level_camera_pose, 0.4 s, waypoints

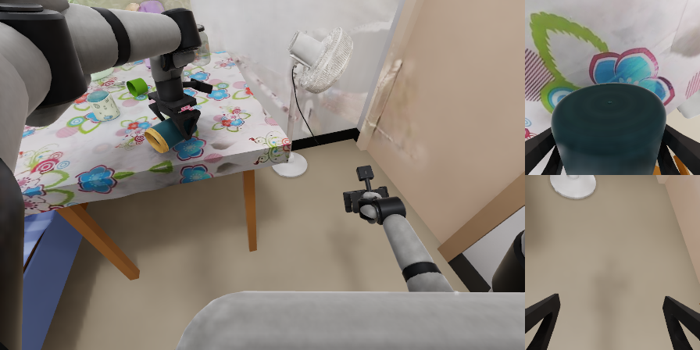R 342 639 515, 12 68 72, 98 -20 3, 89. L -213 352 501, -5 100 -7, 78 -1 -63, 69. Base. Camera 402, 0 72 70, 100 0 0
R586660379512568572598480503089 L447588375495600493578499437069 B500500500

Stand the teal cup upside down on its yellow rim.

R586660379512568572598480503090 L440579376499600501580502439062 B500500501
